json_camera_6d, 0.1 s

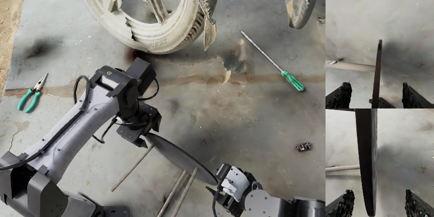R 139 190 712, -62 -22 75, 58 -77 26, 53. L -37 78 744, 31 55 77, 56 -76 32, 53. Camera 854, -8 -39 -92
{"right": {"position": [0.139, 0.190, 0.712], "rotation": [-0.524, -0.598, -0.607, 0.580, -0.772, 0.260], "gripper": 0.053}, "left": {"position": [-0.037, 0.078, 0.744], "rotation": [-0.766, -0.335, 0.549, 0.562, -0.764, 0.318], "gripper": 0.053}}

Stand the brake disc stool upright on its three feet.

{"right": {"position": [0.136, 0.193, 0.711], "rotation": [-0.527, -0.599, -0.603, 0.560, -0.778, 0.284], "gripper": 0.052}, "left": {"position": [-0.037, 0.078, 0.744], "rotation": [-0.761, -0.343, 0.551, 0.560, -0.776, 0.290], "gripper": 0.052}}
